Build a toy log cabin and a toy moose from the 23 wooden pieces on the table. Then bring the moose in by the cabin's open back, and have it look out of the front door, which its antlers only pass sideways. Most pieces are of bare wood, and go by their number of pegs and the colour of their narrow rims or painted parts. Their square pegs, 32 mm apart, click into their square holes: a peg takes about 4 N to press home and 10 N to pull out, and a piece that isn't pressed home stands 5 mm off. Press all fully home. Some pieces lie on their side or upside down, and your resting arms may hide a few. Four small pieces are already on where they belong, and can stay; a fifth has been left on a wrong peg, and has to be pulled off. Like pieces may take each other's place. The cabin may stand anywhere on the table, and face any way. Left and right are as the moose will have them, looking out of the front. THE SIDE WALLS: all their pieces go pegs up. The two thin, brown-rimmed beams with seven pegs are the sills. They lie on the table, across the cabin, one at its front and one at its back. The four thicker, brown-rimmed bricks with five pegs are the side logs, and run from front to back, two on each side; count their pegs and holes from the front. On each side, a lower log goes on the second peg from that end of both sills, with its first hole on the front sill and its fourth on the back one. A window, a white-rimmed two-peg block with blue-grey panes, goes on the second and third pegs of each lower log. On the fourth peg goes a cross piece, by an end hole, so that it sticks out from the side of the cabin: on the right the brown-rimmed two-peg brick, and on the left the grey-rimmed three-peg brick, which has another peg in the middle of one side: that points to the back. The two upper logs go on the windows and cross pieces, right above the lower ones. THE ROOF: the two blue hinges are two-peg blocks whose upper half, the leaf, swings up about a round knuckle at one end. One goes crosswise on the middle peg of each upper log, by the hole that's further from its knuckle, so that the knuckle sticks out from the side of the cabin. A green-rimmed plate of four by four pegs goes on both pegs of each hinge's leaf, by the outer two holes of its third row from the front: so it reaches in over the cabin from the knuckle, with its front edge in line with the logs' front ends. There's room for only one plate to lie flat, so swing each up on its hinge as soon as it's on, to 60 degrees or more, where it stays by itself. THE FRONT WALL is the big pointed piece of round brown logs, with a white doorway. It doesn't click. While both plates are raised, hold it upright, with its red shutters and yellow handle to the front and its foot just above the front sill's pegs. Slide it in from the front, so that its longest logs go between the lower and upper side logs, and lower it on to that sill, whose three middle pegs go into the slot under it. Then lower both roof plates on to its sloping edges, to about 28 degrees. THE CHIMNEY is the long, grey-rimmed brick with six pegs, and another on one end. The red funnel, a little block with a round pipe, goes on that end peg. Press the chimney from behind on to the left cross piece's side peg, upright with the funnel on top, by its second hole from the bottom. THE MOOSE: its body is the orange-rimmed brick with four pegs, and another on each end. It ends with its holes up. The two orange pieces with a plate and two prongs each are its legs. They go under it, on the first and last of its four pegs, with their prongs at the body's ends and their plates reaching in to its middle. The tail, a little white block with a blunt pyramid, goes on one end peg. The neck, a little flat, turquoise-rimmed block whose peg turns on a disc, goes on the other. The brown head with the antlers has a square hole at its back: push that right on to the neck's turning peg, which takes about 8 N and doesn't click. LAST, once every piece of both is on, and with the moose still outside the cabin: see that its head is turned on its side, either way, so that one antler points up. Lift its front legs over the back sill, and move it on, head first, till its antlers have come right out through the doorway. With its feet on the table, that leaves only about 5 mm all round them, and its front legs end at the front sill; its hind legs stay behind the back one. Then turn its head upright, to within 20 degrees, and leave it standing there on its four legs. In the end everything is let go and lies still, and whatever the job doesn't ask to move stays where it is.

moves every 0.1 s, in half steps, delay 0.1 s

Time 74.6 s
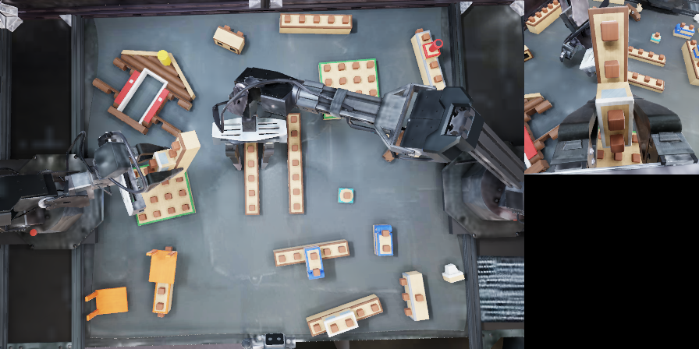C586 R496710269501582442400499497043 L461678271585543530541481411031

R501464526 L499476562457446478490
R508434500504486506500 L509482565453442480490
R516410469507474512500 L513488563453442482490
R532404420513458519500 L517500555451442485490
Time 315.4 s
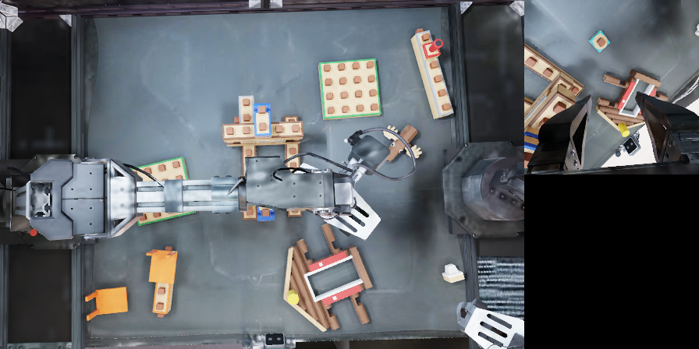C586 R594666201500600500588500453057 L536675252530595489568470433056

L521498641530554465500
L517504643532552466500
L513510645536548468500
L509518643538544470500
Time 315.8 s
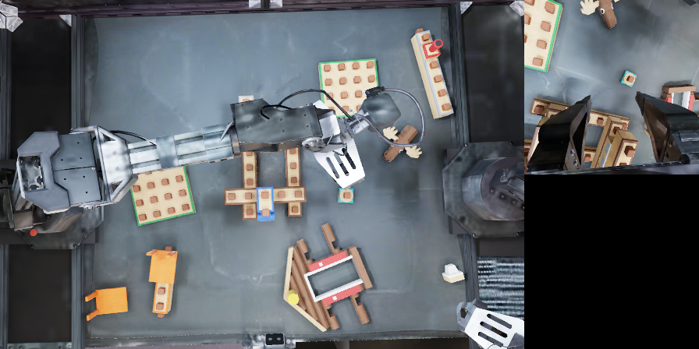C586 R594666201500600500588500453057 L539679277544590493534476409056

L505530632539538474500
L504546624537532478500
L505558592529520485500
L507572564518512493500
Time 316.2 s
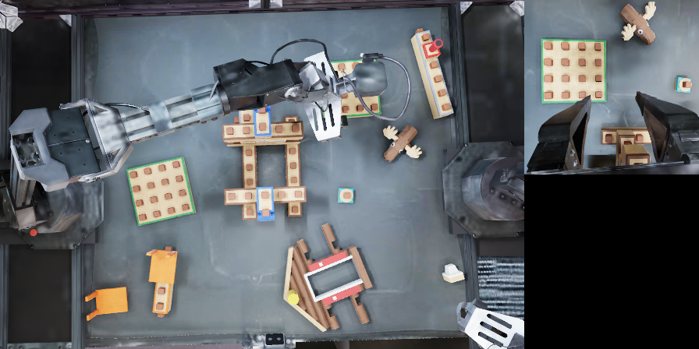C586 R594666201500600500588500453057 L540687300555584502511495401056

L510566533510506497500
L511558513506504498500
L516544503
L518536497
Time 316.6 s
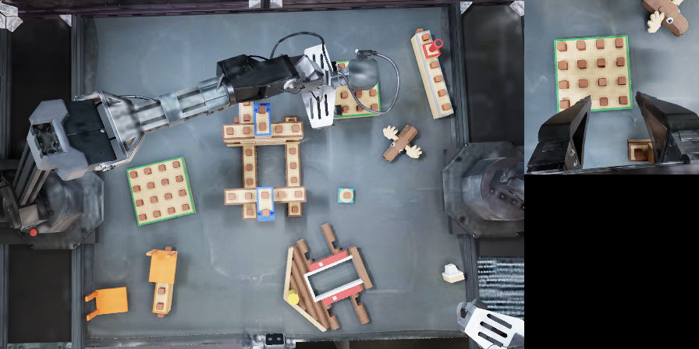C586 R594666201500600500588500453057 L541697305555583505508500400056

L516516497
L514498497
L512490497
L510490495
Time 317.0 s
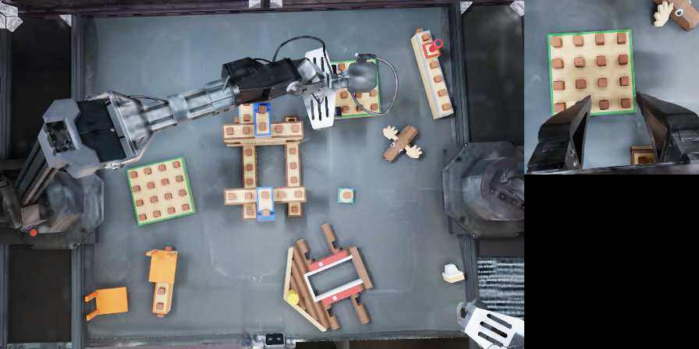C586 R594666201500600500588500453057 L541700305554584504508500400056

L510490495
L510492495
L508492496
L506496494
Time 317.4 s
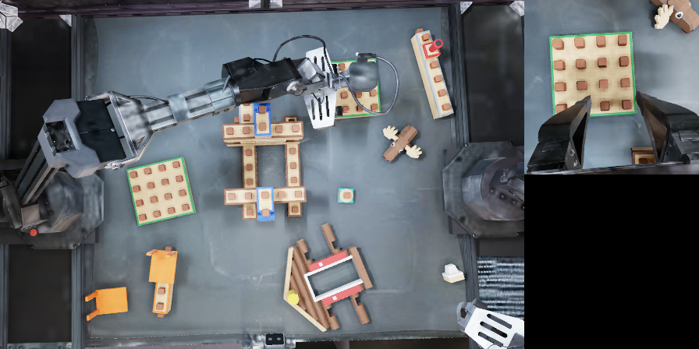C586 R594666201500600500588500453057 L542700306555583505509500400056

L506494494
L502498494
L502496496
hold
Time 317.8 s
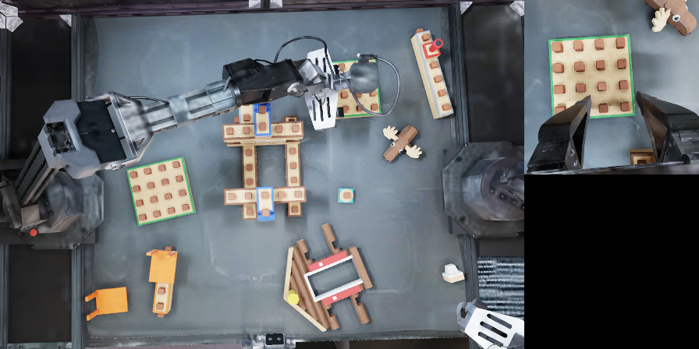C586 R594666201500600500588500453057 L543700305556583505508500400056

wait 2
L508504500
L514508499
L514514499
L512516497
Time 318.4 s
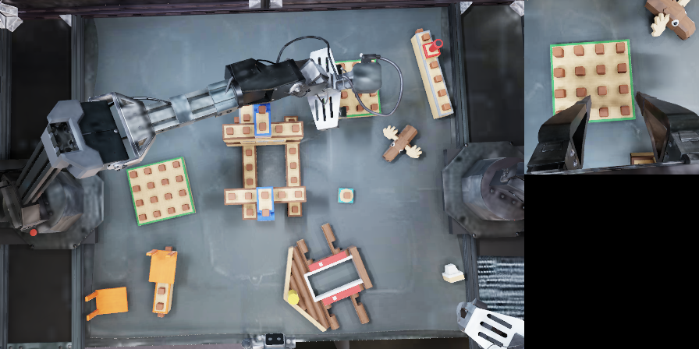C586 R594666201500600500588500453057 L545700305557582505507501400056

L512518499
L510516497
L506514504
L502512504
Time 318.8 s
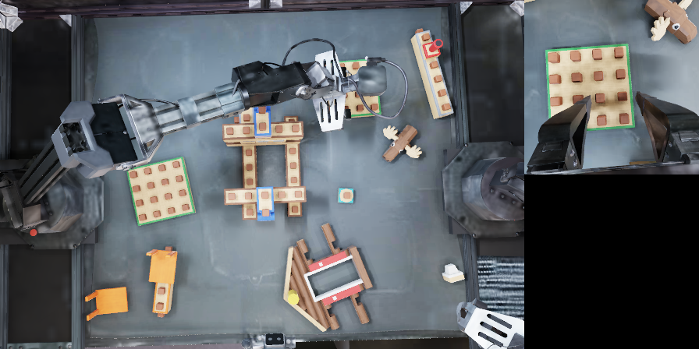C586 R594666201500600500588500453057 L547701304557582505507501400056

L500508506
L496510504
L496508504
L494508504
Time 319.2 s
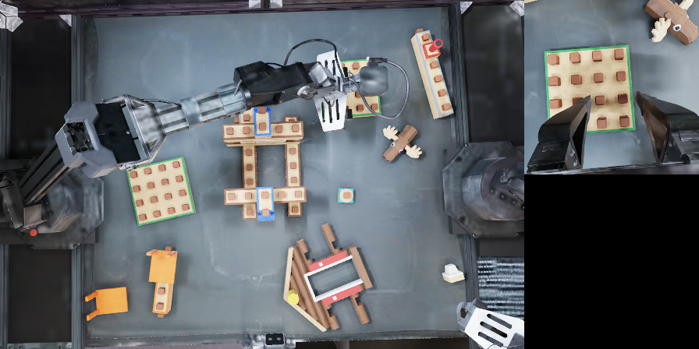C586 R594666201500600500588500453057 L547702304556582505507501400056

L496508504
L496508504
L496506504
L498502502
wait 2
L496508502498500500500
L496512502
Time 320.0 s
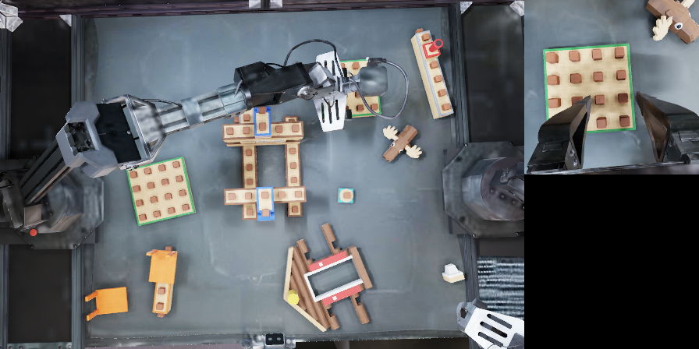C586 R594666201500600500588500453057 L547702304556583504508500400056

L494518504
L494522508500498502500
L494522508
L496516508
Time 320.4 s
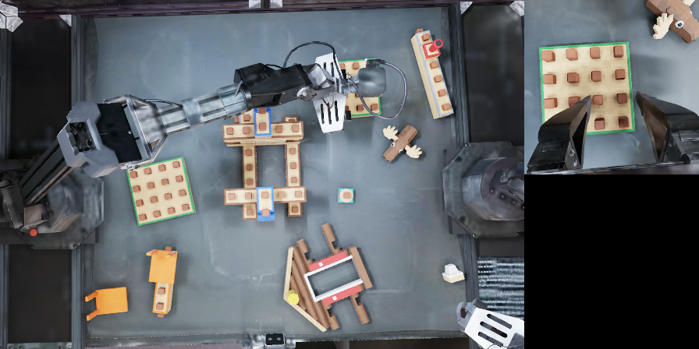C586 R594666201500600500588500453057 L547705304556583504508500400056

L498508506
L498504506
L500502506
L500498506
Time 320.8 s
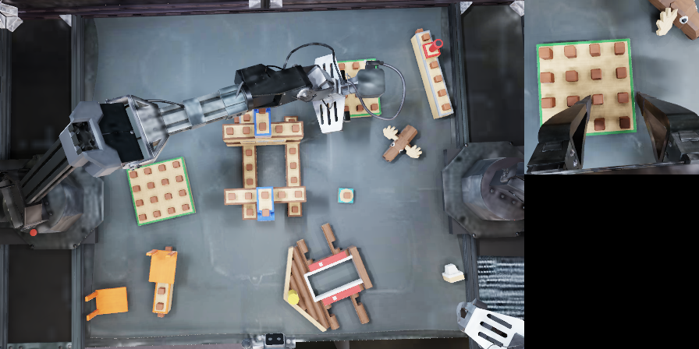C586 R594666201500600500588500453057 L547706304555583504508500400056

L500498506
L500498506
L500498506
L500496504
hold
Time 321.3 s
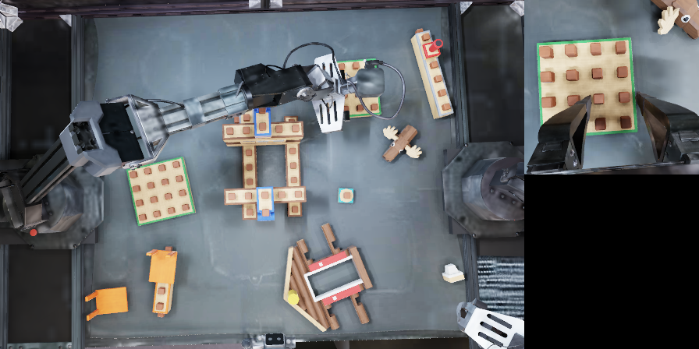C586 R594666201500600500588500453057 L547706305555583504508500400056

hold
hold
hold
L500498500500500498460
L500498500500500498460
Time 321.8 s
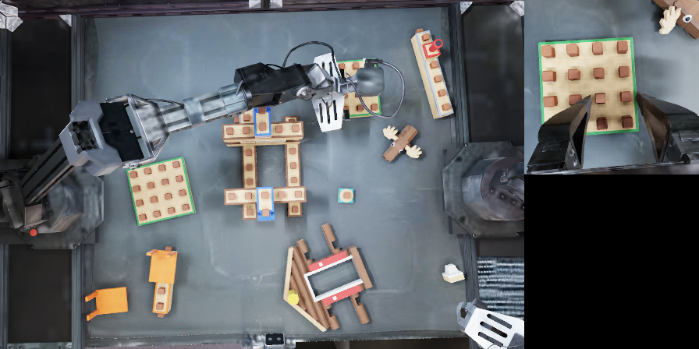C586 R594666201500600500588500453057 L547706305555583505509500400045

L500498500500502498460
L500500498500502500460
L498502498500502500460
hold
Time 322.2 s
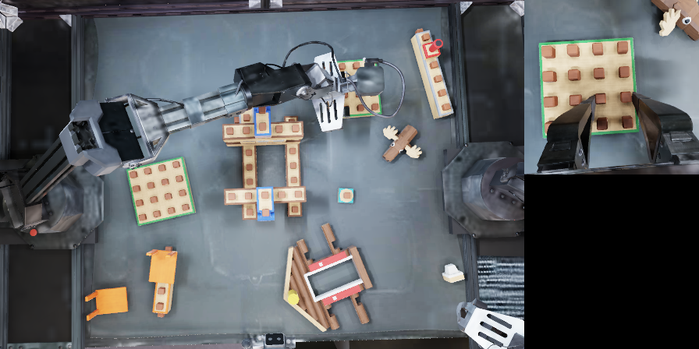C586 R594666201500600500588500453057 L547706305556583504509499400045

hold
L498476500
L500452496
L497408482
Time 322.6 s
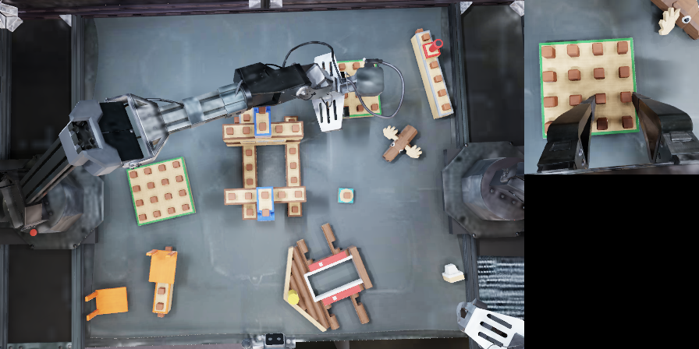C586 R594666201500600500588500453057 L546706305555584503508499400045

L498370468500504496490
L489344441502506494490
L478346417502506494490
L462368388502506496490
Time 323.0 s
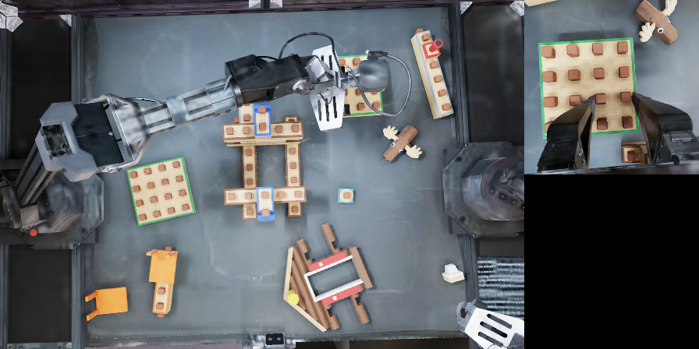C586 R594666201500600500588500453057 L542685299555584503507499400045

L450388375
L436404377
L428412378502504500490
L418426384
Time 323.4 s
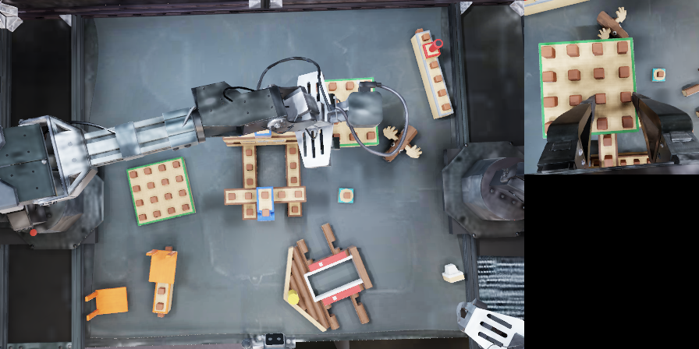C586 R594666201500600500588500453057 L532668279555583502506498400045

L410434387
L401448391
L395458395
L404482409
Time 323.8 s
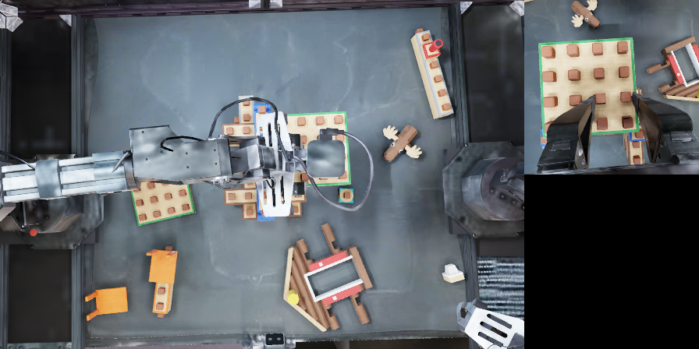C586 R594666201500600500588500453057 L514658260555583502506498400045

L416500426
L446530455504504500490
L471546475
L491552490
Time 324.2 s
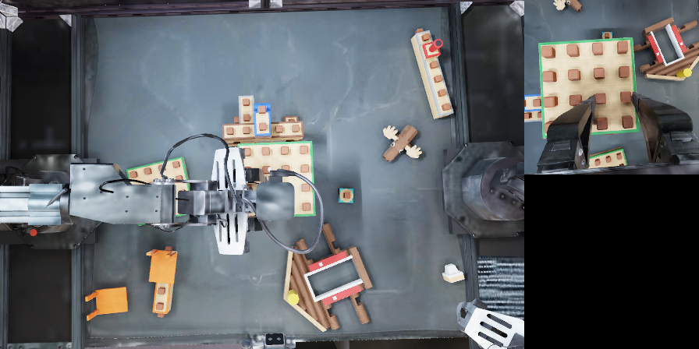C586 R594666201500600500588500453057 L503660251556583502504499400045

L498546494
L502530494
L504518492
L504514492
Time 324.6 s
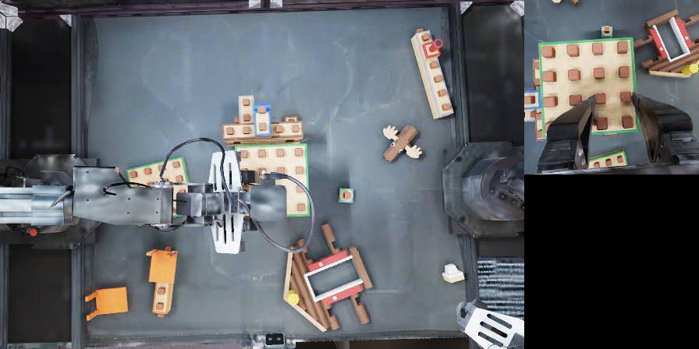C586 R594666201500600500588500453057 L502664251557582502504500400045

L504512492
L504512492
L504514494
L504510492
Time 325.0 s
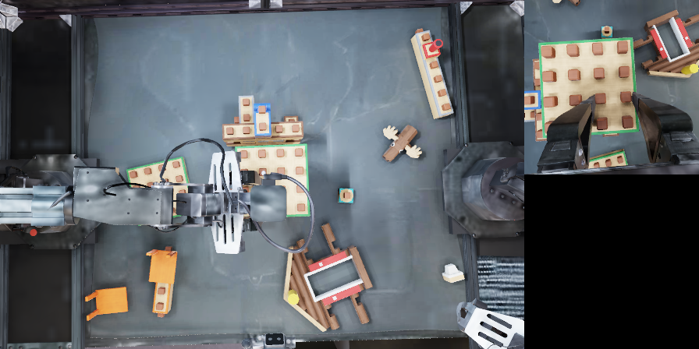C586 R594666201500600500588500453057 L502664251557582502504500400045

L502510496
L502506498
hold
hold
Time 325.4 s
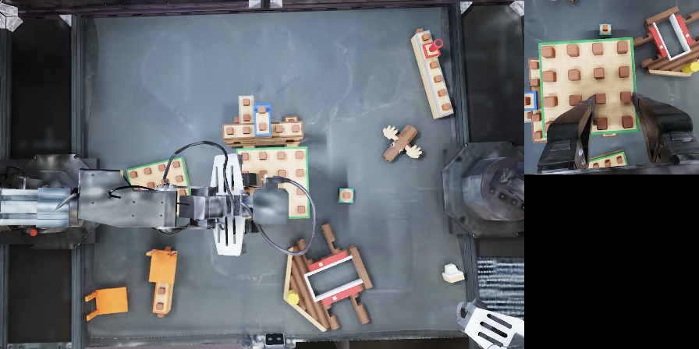C586 R594666201500600500588500453057 L502666250556583502504500400045

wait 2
L500500498
L498502496
L498504494
L498506494498500500490
L496506498
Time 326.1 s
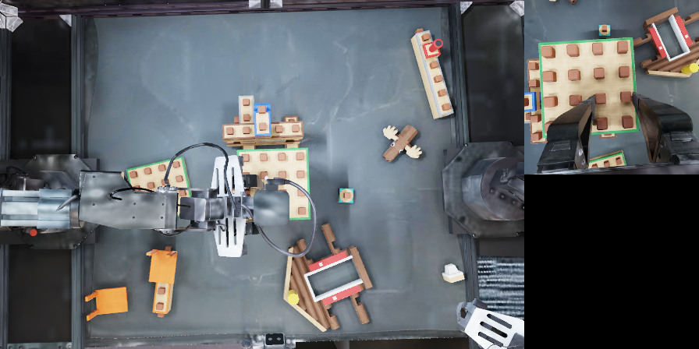C586 R594666201500600500588500453057 L503666249556583502504500400045

L496506500
L496506502
L496506500
L496504500
L496504502
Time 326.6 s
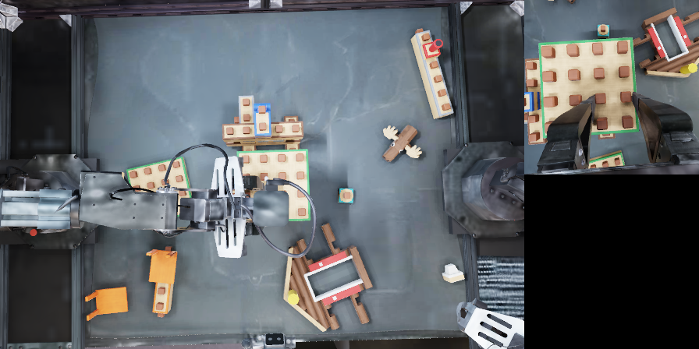C586 R594666201500600500588500453057 L503666249556583501504499400045

L498502500
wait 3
L500502502
L500502502
L500504502
L500510502
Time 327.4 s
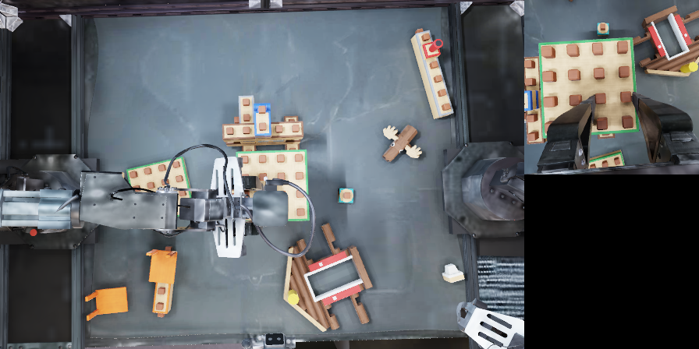C586 R594666201500600500588500453057 L502667249556583501504499400045

L502510502
L504512504
L502514504
L500510500
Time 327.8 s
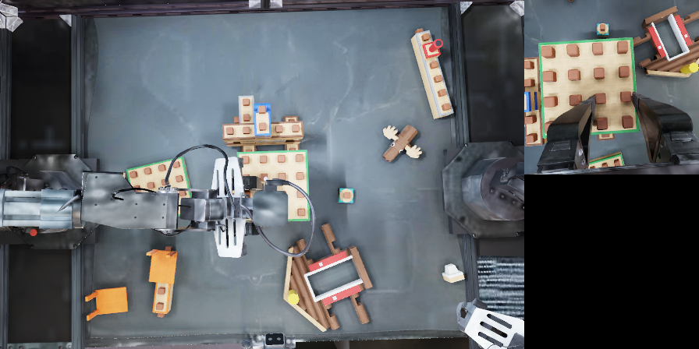C586 R594666201500600500588500453057 L503668249557582501504499400045

L500508502
L500506502
L498508502
L500506500
L498504500
L498504502
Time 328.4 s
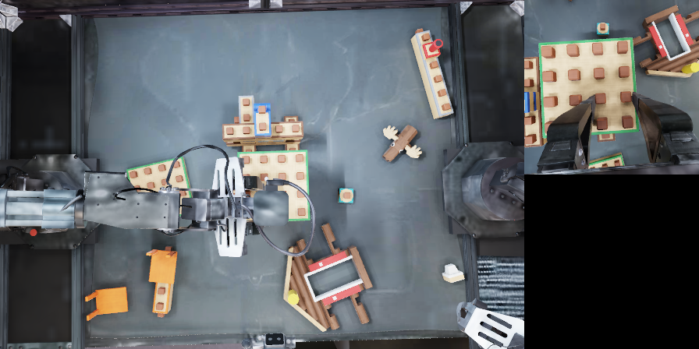C586 R594666201500600500588500453057 L503668249556583501504499400045

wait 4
L498506502502498502490
L496512502502498504490
L494516502
L494520502500498506490
L492528500500500506490
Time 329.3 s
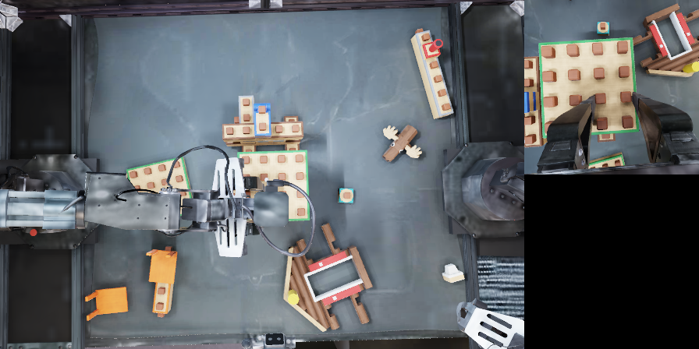C586 R594666201500600500588500453057 L503669249556583502504500400045

L490530499500500508490
L488534499500498508490
L486534501499498510490
L488530501500498508490
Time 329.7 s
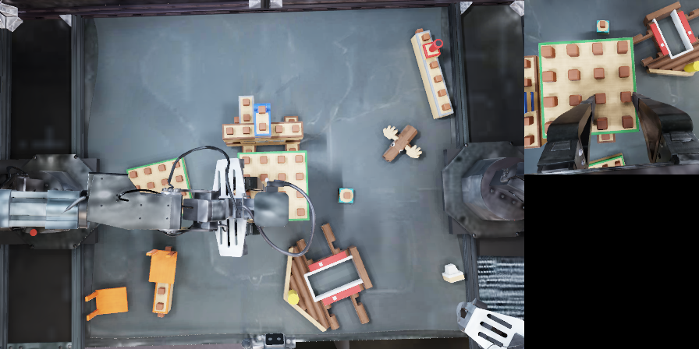C586 R594666201500600500588500453057 L503670249556583502503500400045

L490528501500498508490
L488530501500498508490
L488528499500498508490
L494516502500498506490
L498504502500498504490
L500498502500500502490
L502492500500500500490
L502494502
L500494500
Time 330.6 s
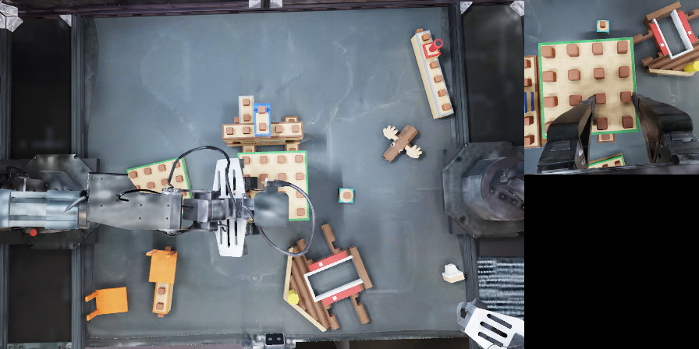C586 R594666201500600500588500453057 L503670249555583502504500400045

L500496500
L502494502
L502494502
L502494500
L502494500
L502494502
L502496502
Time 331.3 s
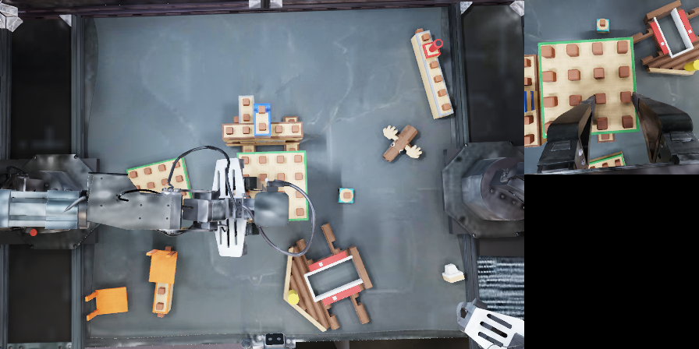C586 R594666201500600500588500453057 L502670249555584502504500400045

L502496502
L502496500
L504496502
hold
L502496500
L502496500
hold
L502496502
L502496498510498499490
L500494494522498499490
L501494490532500502490
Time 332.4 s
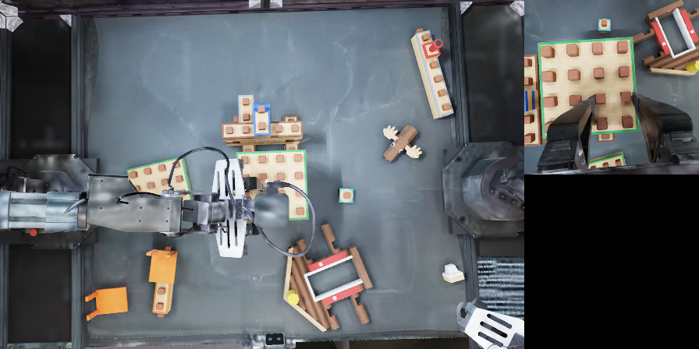C586 R594666201500600500588500453057 L502670249555583507505505400045

L501494490534502502490
L501494490534502502490
L501494490534502502490
L499496490536502502490
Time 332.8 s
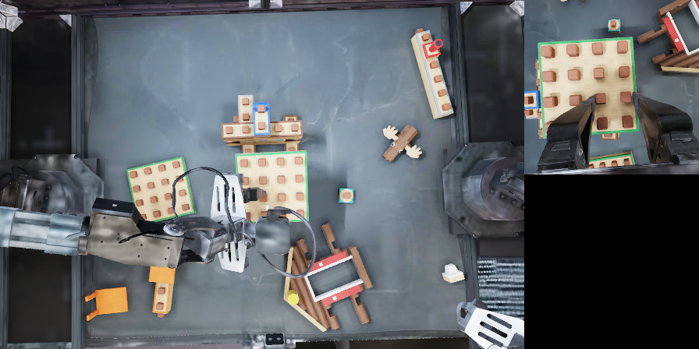C586 R594666201500600500588500453057 L502669248554581523505524403045

L501494490536502502490
L501494490536500502490
L501496490536500500490
L499498488536500502490
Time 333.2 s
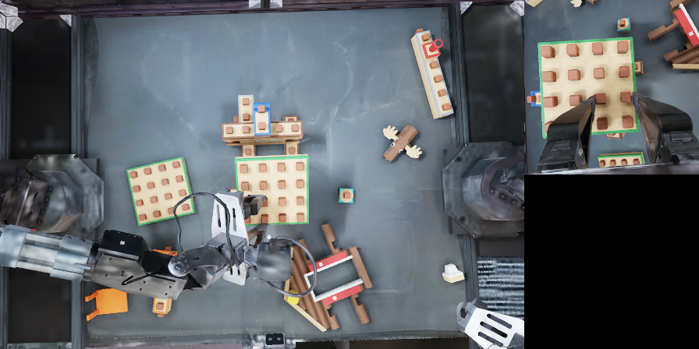C586 R594666201500600500588500453057 L503668246553575538504543410045

L501498488536500502490
L499498490536500502490
L499496488536500500490
L499498488536502500490
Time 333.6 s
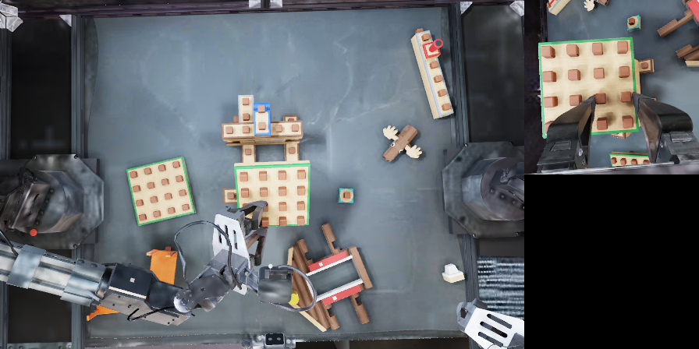C586 R594666201500600500588500453057 L503668244553567552504560420045

L499498488536500500490
L499500488536500500490
L499500488536500500490
L499502488536500500490
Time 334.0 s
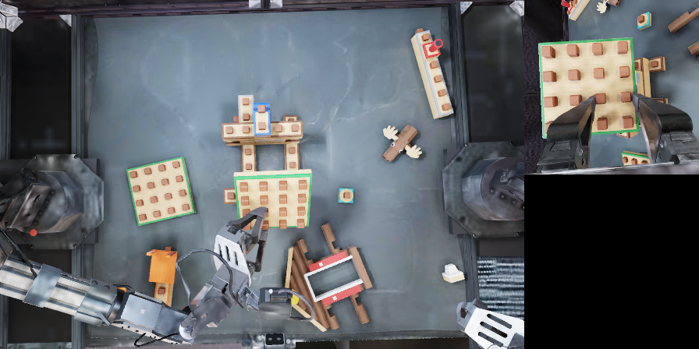C586 R594666201500600500588500453057 L503668243553555565503575433045

L499502488536500500490
L499504488536500500490
L499504488536500500490
L499504488536500500490
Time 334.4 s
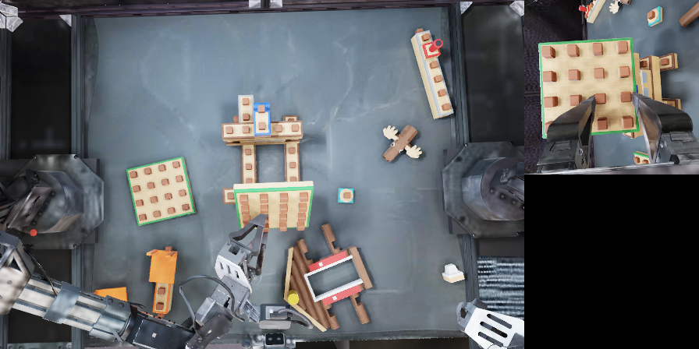C586 R594666201500600500588500453057 L503669241552541574502587450045

L499504490536500500490
L499506488536500500490
L497506488536500500490
L496502492524500499490
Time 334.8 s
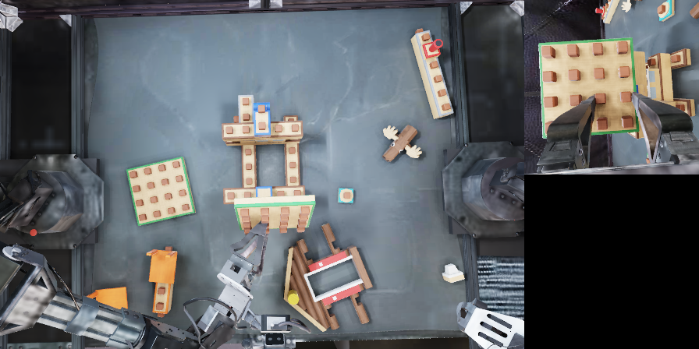C586 R594666201500600500588500453057 L503669239552526582501595469045

L496504496512500499490
L496502498
L496502498
L496500498
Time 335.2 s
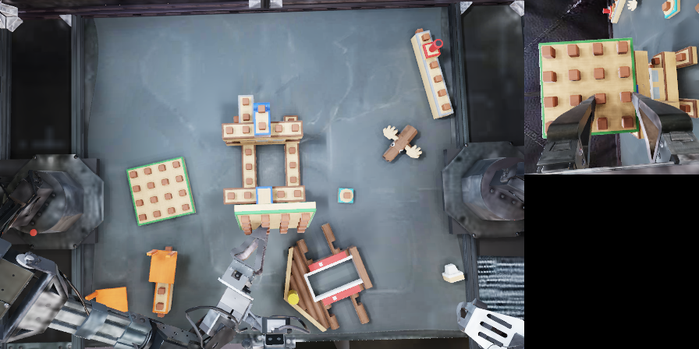C586 R594666201500600500588500453057 L503670239552522583501596473045

L496500498
L496502498
hold
hold
hold
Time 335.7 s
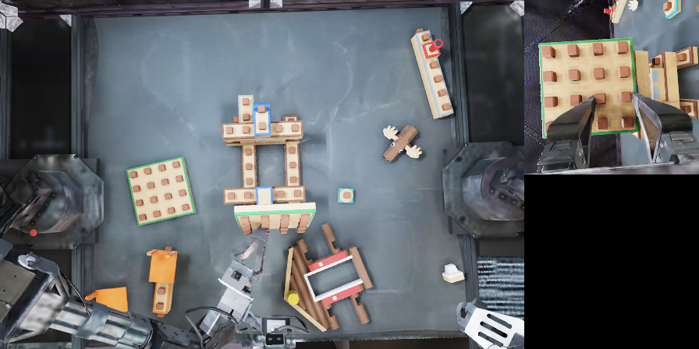C586 R594666201500600500588500453057 L503670239552521583502597474045

hold
hold
hold
L498500500500500500514
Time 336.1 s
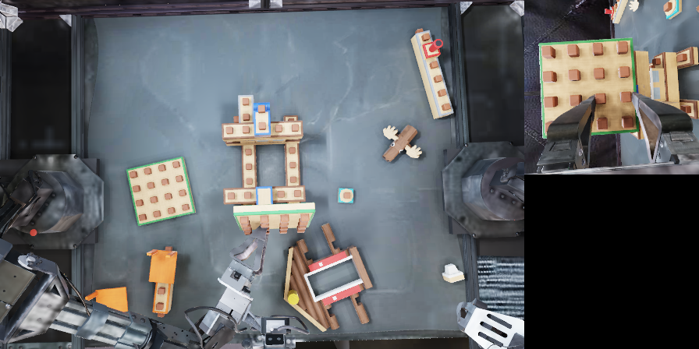C586 R594666201500600500588500453057 L503670239552521583502597474045

L498502500498500502513
L498500500498500502511
hold
hold
